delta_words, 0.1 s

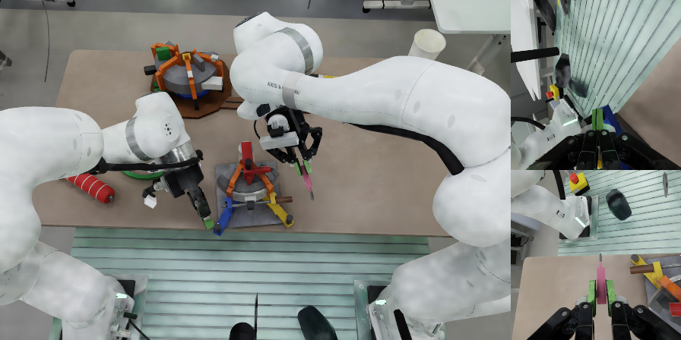R 121 829 406, 36 75 -56, -92 38 -7, 12. L -103 985 325, 37 64 -67, -31 77 57, 0. Camera 1036, 1 90 44, 100 -1 0

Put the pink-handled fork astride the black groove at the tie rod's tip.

R left 60 up 19 near 21 tipaway 19 ccw 5 tipleft 1 close 12 L tipaway 0 open 1
